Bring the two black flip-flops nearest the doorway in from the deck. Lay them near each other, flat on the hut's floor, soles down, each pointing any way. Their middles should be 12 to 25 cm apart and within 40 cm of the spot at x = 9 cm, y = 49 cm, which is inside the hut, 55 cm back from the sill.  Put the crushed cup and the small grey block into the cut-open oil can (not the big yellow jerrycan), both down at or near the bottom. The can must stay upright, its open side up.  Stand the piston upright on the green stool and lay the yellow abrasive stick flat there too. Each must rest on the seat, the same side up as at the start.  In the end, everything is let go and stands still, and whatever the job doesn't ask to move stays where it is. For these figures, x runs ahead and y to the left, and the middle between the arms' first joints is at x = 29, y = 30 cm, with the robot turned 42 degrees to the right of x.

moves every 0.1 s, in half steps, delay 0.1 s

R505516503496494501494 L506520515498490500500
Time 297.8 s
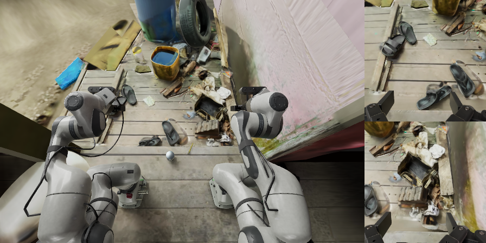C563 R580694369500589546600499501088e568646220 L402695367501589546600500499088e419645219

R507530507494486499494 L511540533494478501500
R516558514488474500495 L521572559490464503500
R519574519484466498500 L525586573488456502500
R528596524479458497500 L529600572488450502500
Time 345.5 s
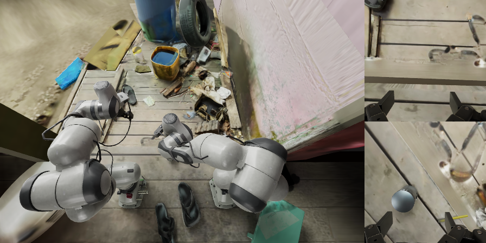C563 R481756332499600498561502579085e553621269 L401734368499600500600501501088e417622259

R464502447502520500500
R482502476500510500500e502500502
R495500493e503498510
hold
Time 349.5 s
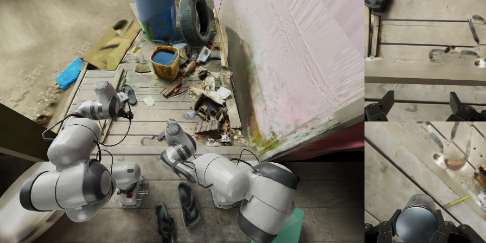C563 R490750326500600505574497567060e560628248 L401734368499600500600501501088e417622259

R601364501505510509490e599600367
R596380504505508505490
R590390508507510503490
R591384510506510501490
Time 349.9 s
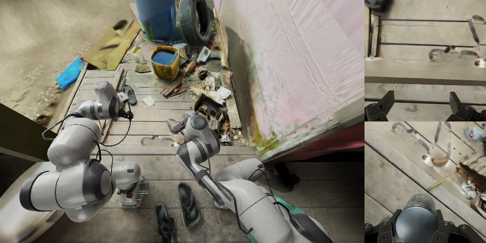C563 R510723326494599510579499561060e578647220 L401734368499600500600501501088e417622259

R594382506506510501490
R596384506507510503490
R604392502507510503490
R610398493507510503490
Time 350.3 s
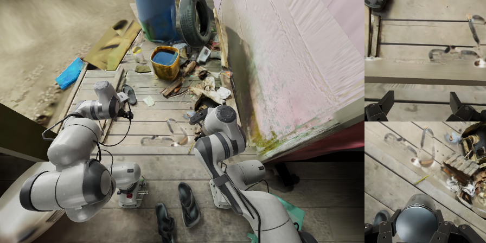C563 R529699328492598517584497555060e580660211 L401734368499600500600501501088e417622259

R617412482508510501490
R624420477509510503490
R630440466509512503490
R636452461507512503490
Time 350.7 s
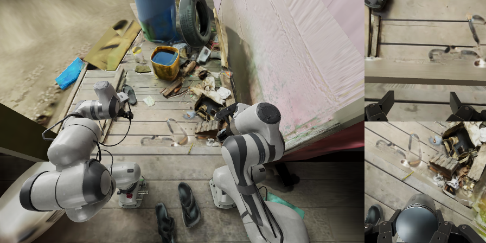C563 R553680324492597524588496548060e579669206 L401734368499600500600501501088e417622259

R634470451506510501490
R635480445508510501490
R631490429506510501490
R623494420504512501490
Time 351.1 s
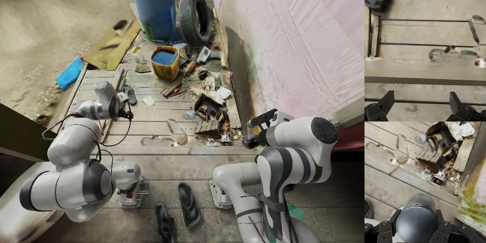C563 R581674312492595530591495541060e578680202 L401734368499600500600501501088e417622259

R609498404498512500490e454534489
R599504396496512499490e438522491
R583514378491514497490
R569518372491512497490
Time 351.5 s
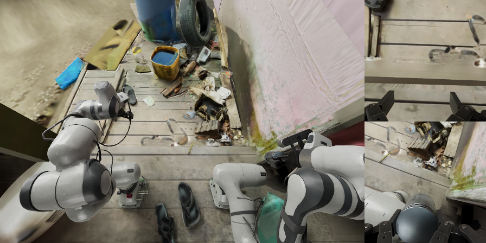C563 R602674291495596529594495533060e571689199 L401734368499600500600501501088e417622259

R557532372490510500490e445528498
R558540376488512500490e439522501
R546558376486514498490
R536568375488514498490
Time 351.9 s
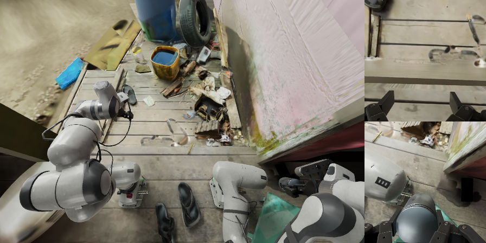C563 R614682264498598522597497525060e558696200 L401734368499600500600501501088e417622259

R535588385490514500490e362508535
R534596392488512500490e367498545
R527600397486512500490
R525602397486512500490
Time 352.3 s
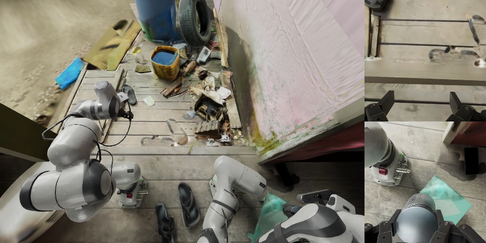C563 R619699239500599514599498515060e534700206 L401734368499600500600501501088e417622259

R531606400490512500490e439510536
R531608398488512500490e447508534
R521604398486512502490
R521602402486510502490
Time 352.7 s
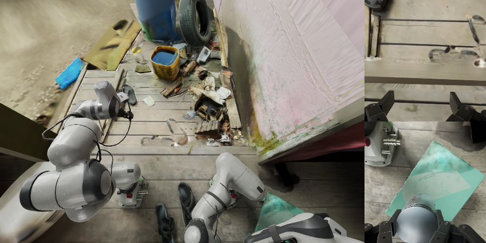C563 R623721218500600506600500506060e520703213 L401734368499600500600501501088e417622259

R524602430492508501490e475494520
R519600451496506499490e467482525
R502576475
R499560492
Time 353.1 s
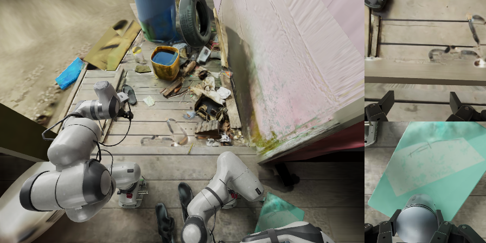C563 R626741204499600502600501500060e515703217 L401734368499600500600501501088e417622259

R507542503e486466512
R508532499e488444512
R499512494496500503520
R496506501498500502520
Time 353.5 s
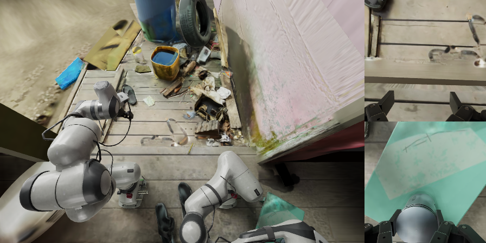C563 R626749204499600500600501501060e511698221 L401734368499600500600501501088e417622259

R504506501500500500520e499474504
R504506499500500500513e499472504
hold
hold
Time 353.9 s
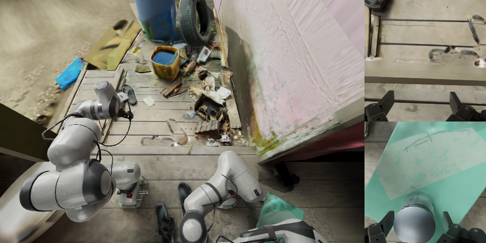C563 R626749204499600500600501501080e510694222 L401734368499600500600501501088e417622259

hold
hold
hold
hold
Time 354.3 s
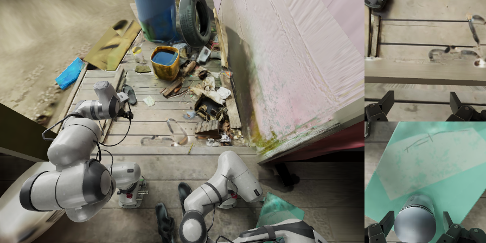C563 R626749204499600501600501501080e510694222 L401734368499600500600501501088e417622259

hold
hold
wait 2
R500470500
R500442500
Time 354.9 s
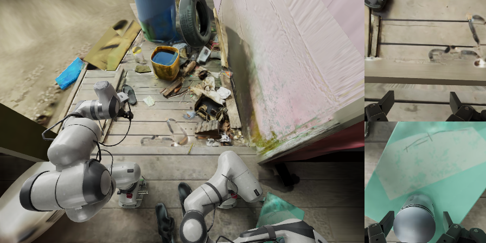C563 R626749204499600500600501501080e510692222 L401734368499600500600501501088e417622259

R496400511e504416516
R493382523503502504500e507402519
R486380557505504505500
R479394586511506504500
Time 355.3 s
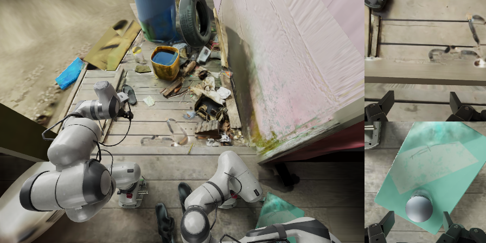C563 R626729208499600500600501499080e511679225 L401734368499600500600501501088e417622259

R479410600513506504500
R481406600510506502500e502464516
R479402602511506504500e507458517
R479404600511504504500
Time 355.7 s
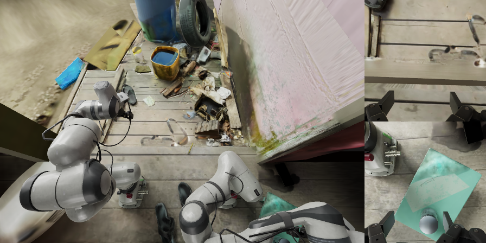C563 R622709228497600508600504495080e512672227 L401734368499600500600501501088e417622259

R477408601511504504500
R475410603511506504500
R472418607511506504500
R469422612511506504500
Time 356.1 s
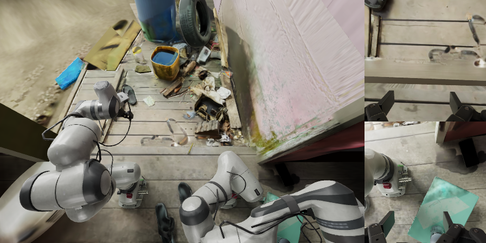C563 R618690250495599516599507491080e514664231 L401734368499600500600501501088e417622259

R461436617511504504460
R456444620511504504460
R452460623512506502460
R448470625512506502463e490510503
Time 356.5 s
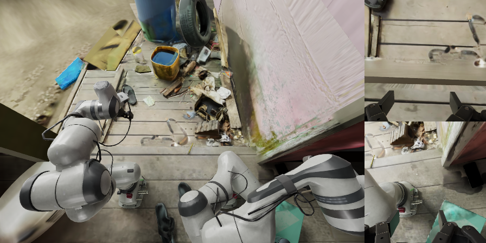C563 R611678275493597524599510488062e514660234 L401734368499600500600501501088e417622259

R436482621508506501473e484522500
R427488616506504501483
R411494607504506499492
R404498598502506500500
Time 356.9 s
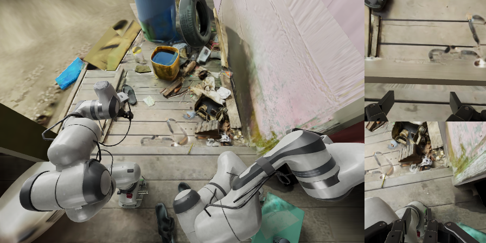C563 R597674300493595530598513484029e510663236 L401734368499600500600501501088e417622259

R387506582498506498500
R379508569496506499500
R375516558494506499500e475564496
R373522554492506499500e486560486
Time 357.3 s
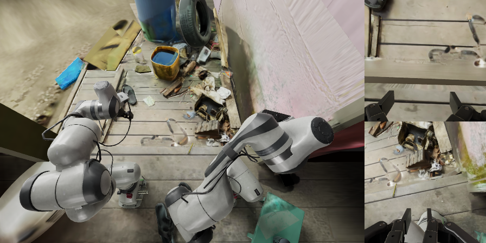C563 R575675316495596528597511479029e503673238 L401734368499600500600501501088e417622259

R376542549490506500500
R382556546491506497500
R397582540491506497500e498572476
R406596535490506498500e514566461
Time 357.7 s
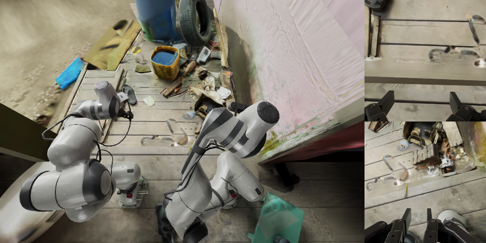C563 R550685327497598521596509473029e500686236 L401734368499600500600501501088e417622259

R417610525490504502500
R426614521492506501500
R443626521494508499500e556538431
R448630520493506497500e567516425
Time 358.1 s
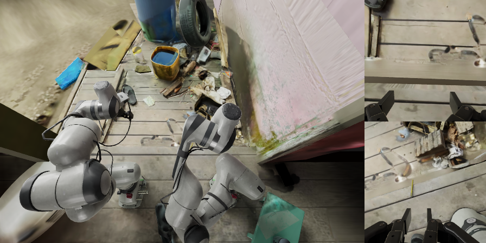C563 R534707332498599514594506468029e504698229 L401734368499600500600501501088e417622259

R447630510492502501500
R449628508492504501500
R459630520492506499500e529488477
R457630523493506497500e525458480
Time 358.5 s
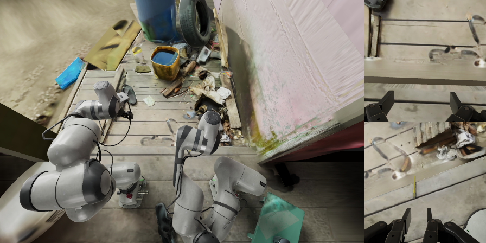C563 R524734334499600507593504464029e515701218 L401734368499600500600501501088e417622259

R449624510492504501500
R453616507494504501500
R472592512496504499500e486454516
R476570514496502499500e484432525
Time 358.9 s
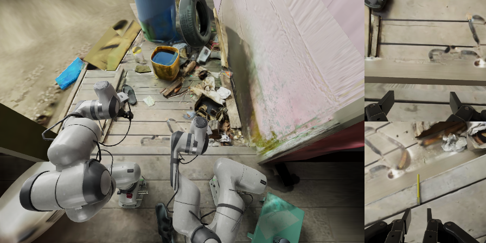C563 R516759337500600502592501460029e517694216 L401734368499600500600501501088e417622259

R480526503
R496506501
hold
R497502496
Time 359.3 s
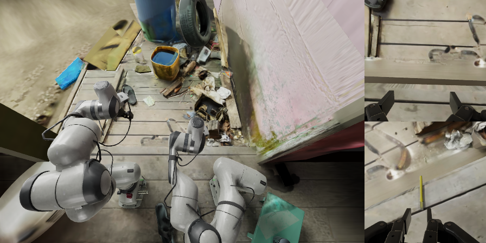C563 R514765338499600501591501459029e516686218 L401734368499600500600501501088e417622259

R496502499
R496502499
hold
hold
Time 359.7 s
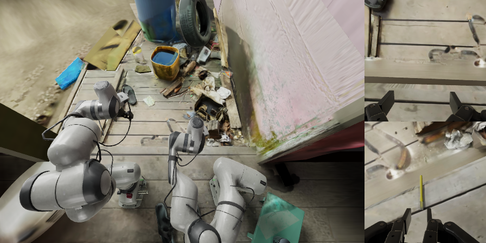C563 R513765338500600501592501460029e516687218 L401734368499600500600501501088e417622259

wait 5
R500522502
R501544506
R504572512500498500500e477486524
R502584514e469482533
R498580512
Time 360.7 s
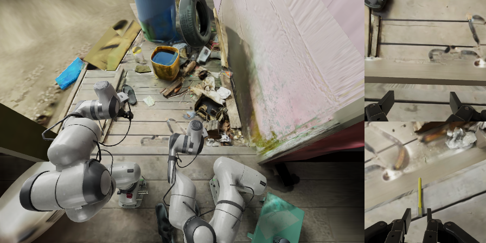C563 R514776339500600500592500461029e513688220 L401734368499600500600501501088e417622259

R500570510
R499548504
R498532502
R498520502
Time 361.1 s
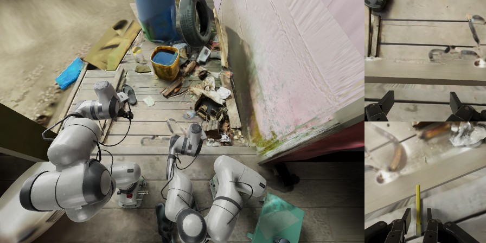C563 R514788340499600500592501461029e508689225 L401734368499600500600501501088e417622259

R498520502
R500510502500498500470
R500506502500498500470e495490507
R498502500500500500473e495490507
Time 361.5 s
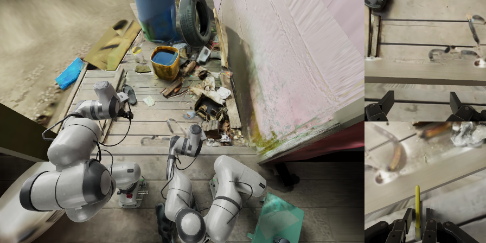C563 R514790340499600500592501461021e508689225 L401734368499600500600501501088e417622259

R500500500500500500483
R500500500500500500493
R500500500500500500493
R500500500500500500493
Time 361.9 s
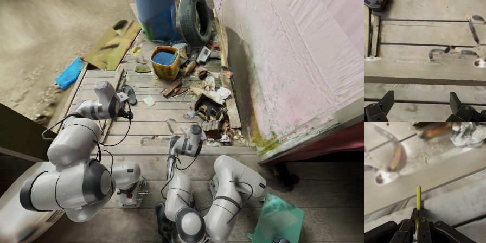C563 R514790340499600500592501461006e508688225 L401734368499600500600501501088e417622259

hold
R500470500
R500438500
R507392493
R518372485502500500493
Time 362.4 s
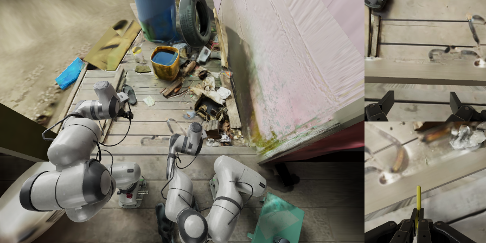C563 R514782341499600501592501461006e510686224 L401734368499600500600501501088e417622259

R531362481506500501493
R539364478506500501493e573482446
R545366477506500501493e566488456
R542364481506500501493
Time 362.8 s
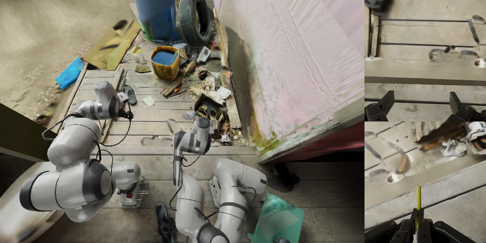C563 R521754338498600506592504462006e521683215 L401734368499600500600501501088e417622259

R544364481506500501493
R544364481506500499493e532496483
R544364483506500501493e533474489
R544364483507500503493
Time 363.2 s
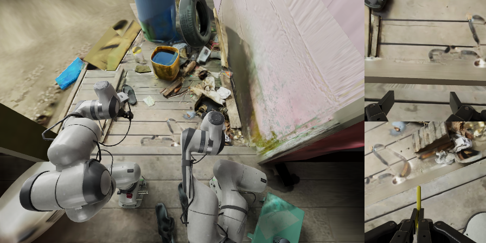C563 R529726335498599512592507462006e528683211 L401734368499600500600501501088e417622259

R551370476506500501493
R557372475508500499493e520472499
R570380471508500501493e526470498
R578388466507500503493
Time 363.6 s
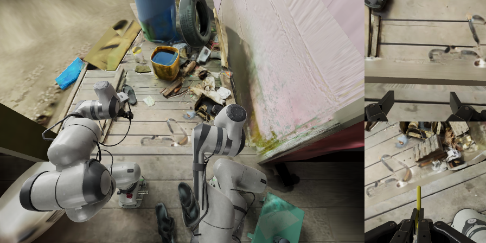C563 R540698331497598519592510463006e532678210 L401734368499600500600501501088e417622259

R595408459506500501493
R606420455508498499493
R620446449506498501493e529498490
R627464444507500503493e534502485
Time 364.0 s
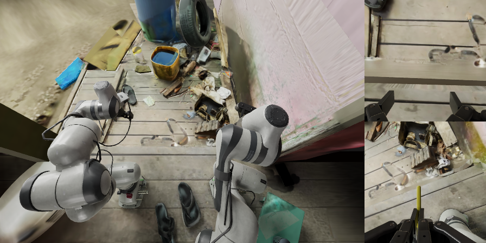C563 R560679323496597525593513464006e537674209 L401734368499600500600501501088e417622259

R626482438507498503493
R624488435506498501493
R615494420
R610498410
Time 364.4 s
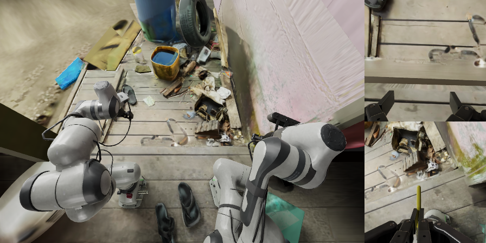C563 R586675310494595530593517466006e543676206 L401734368499600500600501501088e417622259

R595504394498500498493
R584510386496502499493e480512503
R568518376490502498493e467512507
R559524372488502498493
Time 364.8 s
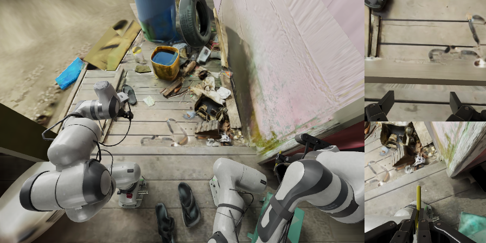C563 R605676288495596528592515465006e544680205 L401734368499600500600501501088e417622259

R556542378486502498493
R562558387488500500493e480520503
R564580401488498498493e473520506
R560588406487502496493
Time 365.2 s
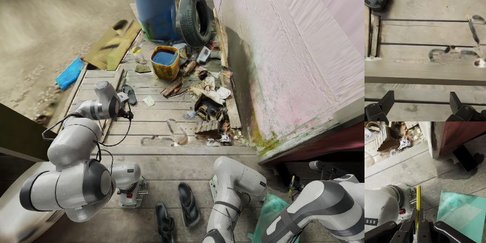C563 R617685263496598519592511463006e539684205 L401734368499600500600501501088e417622259

R558602416487502496493
R560610428490500498493e469518511
R563616438488500498493e470502515
R559614434485500496493
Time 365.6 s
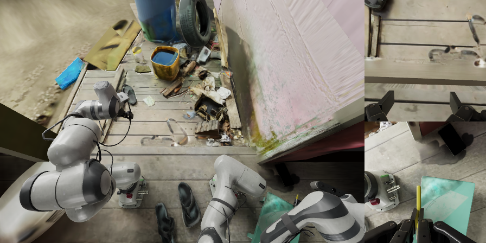C563 R629706246498599511592506462006e533690207 L401734368499600500600501501088e417622259

R553614435487500496493
R559618438490500498493e489486508
R552614454492500499493e488466514
R532602461492500499493
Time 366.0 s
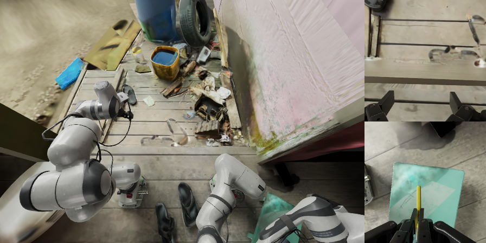C563 R640730233500600503592502461006e529691208 L401734368499600500600501501088e417622259

R511596482
R509602495e487492510
R506582501e490472512
R501558494
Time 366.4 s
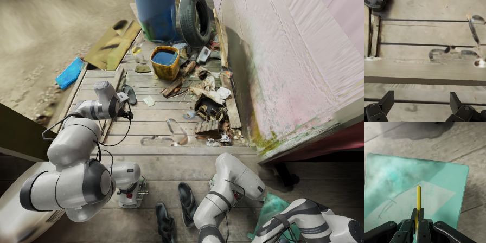C563 R643750230500600502592501461006e527688210 L401734368499600500600501501088e417622259

R500534498
R502530502
R502516502498500498523e503482504
R502508500498500498523e501474506
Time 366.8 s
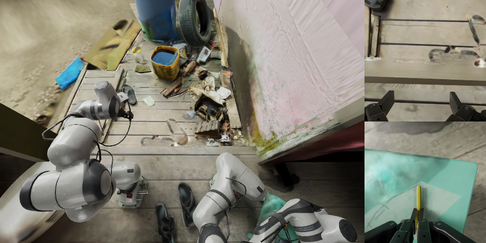C563 R643757229500600501592500461007e526685212 L401734368499600500600501501088e417622259

R500504500498500500522
R498502500500500502513
hold
hold
